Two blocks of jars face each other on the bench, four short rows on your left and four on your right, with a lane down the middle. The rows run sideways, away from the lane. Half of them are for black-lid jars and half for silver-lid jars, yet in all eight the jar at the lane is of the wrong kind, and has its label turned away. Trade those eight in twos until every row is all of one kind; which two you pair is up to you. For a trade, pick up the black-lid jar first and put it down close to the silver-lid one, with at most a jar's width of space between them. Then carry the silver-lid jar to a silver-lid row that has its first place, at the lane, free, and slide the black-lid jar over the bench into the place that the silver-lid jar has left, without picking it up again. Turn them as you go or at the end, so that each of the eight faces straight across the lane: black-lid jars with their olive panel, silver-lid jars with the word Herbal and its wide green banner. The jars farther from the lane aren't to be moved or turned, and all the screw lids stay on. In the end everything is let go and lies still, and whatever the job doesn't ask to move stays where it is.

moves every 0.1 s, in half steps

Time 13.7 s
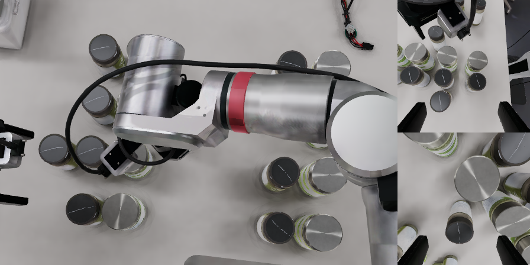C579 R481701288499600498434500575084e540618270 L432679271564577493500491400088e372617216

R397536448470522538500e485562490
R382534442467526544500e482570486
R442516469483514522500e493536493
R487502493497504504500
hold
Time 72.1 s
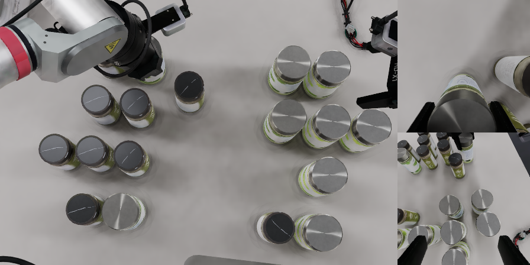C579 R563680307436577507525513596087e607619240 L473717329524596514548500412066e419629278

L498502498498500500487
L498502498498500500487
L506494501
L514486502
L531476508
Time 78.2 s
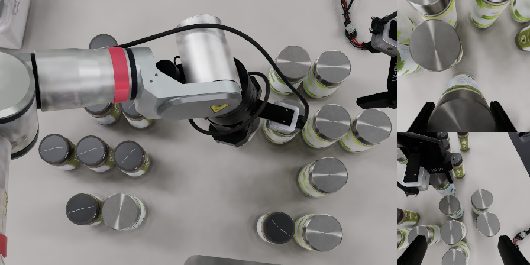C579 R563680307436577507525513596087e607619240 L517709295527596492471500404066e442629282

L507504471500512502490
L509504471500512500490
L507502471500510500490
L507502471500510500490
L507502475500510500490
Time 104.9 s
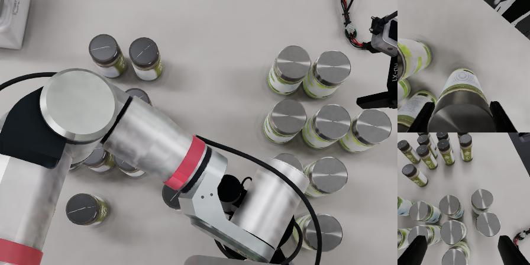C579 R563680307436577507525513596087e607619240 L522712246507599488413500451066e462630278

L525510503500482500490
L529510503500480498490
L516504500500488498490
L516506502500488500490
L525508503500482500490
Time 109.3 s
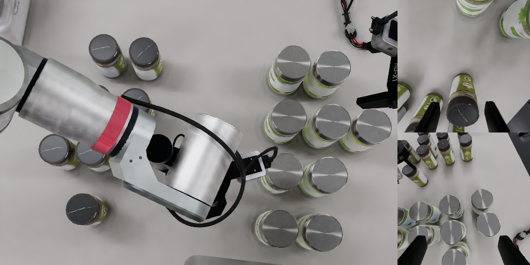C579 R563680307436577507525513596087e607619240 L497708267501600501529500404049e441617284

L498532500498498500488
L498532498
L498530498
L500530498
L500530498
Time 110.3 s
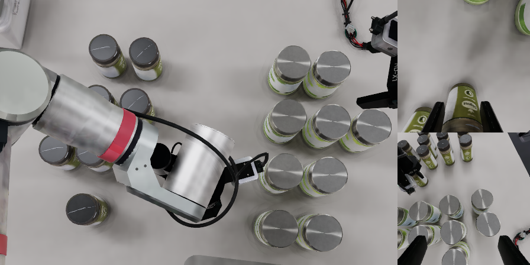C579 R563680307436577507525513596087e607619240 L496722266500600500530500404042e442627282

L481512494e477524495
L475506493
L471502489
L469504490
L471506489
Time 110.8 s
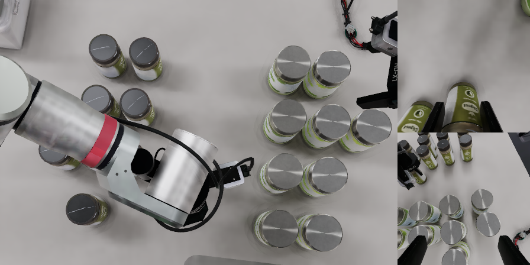C579 R563680307436577507525513596087e607619240 L490723264501600500530500405042e437629282

L471506489
L471504489e467516492
L471502489e465518490
L473500489
L471500491
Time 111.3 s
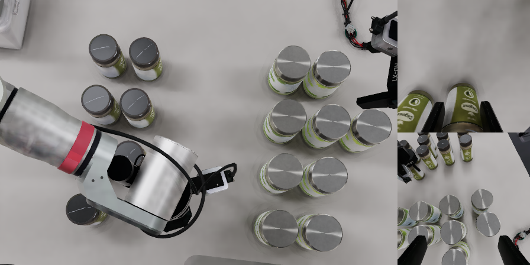C579 R563680307436577507525513596087e607619240 L484723262501600500530500404043e429630280

L469502490
L471504489
L473502489
L471502489e466514488
L468502488e464516484
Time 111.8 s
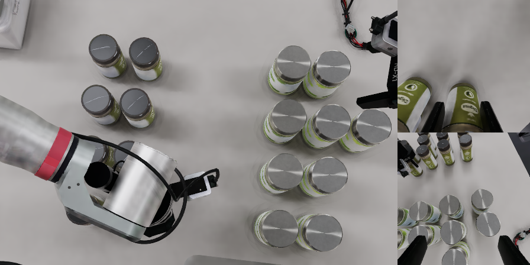C579 R563680307436577507525513596087e607619240 L476724260501600500530500404042e422631279

L471502489
L471500491
L471502489
L481502492
L491502495
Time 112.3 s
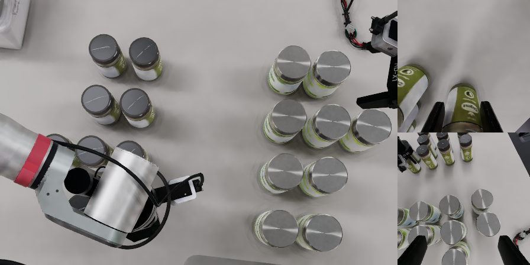C579 R563680307436577507525513596087e607619240 L470723258501600500530500405043e416630277

L502484500e494502497
L508468501e498492502
L515428504
L517396508
L490406519502486500540
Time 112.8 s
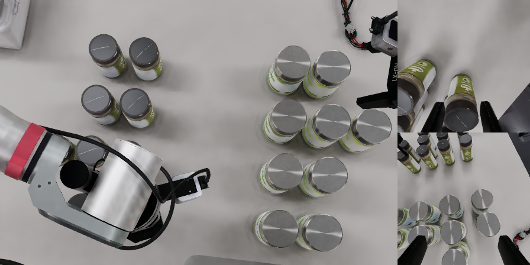C579 R563680307436577507525513596087e607619240 L472708259500600499532499405049e414622277

L457426527502470500540
L443434529502464500531e432426468
L445434529502464500512e435426459
L443436529502464500500
L445434529502464500500
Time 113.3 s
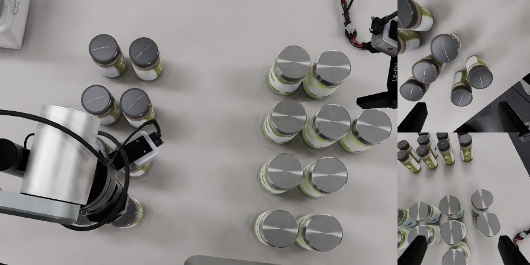C579 R563680307436577507525513596087e607619240 L459692265500600500558500418087e399606269

L445434527500464500500
L443434529502464500500
L466462520502480500500
L493488509
hold
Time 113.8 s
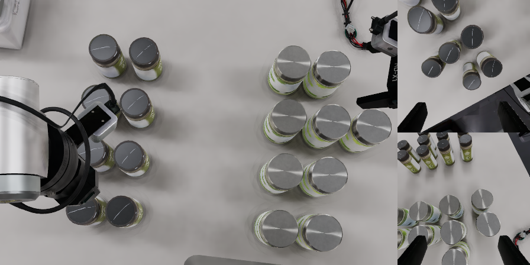C579 R563680307436577507525513596087e607619240 L449680269500600500574500433087e389597258

hold
hold
hold
hold
hold
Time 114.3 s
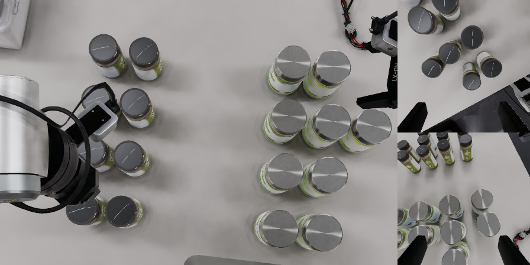C579 R563680307436577507525513596087e607619240 L449680270500600500574500433087e389597258

hold
hold
hold
hold
hold
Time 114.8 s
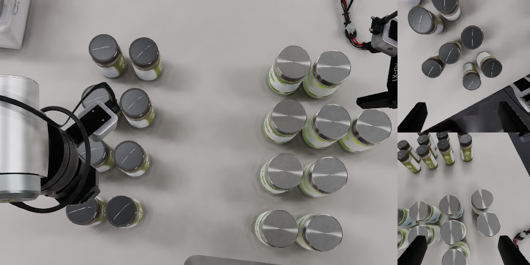C579 R563680307436577507525513596087e607619240 L449680270500600500574500433087e389597258

hold
hold
hold
hold
hold
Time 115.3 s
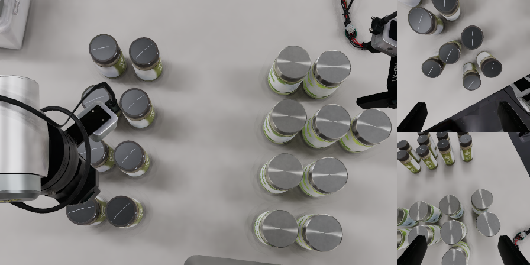C579 R563680307436577507525513596087e607619240 L449680270500600500574500433087e389597258

done
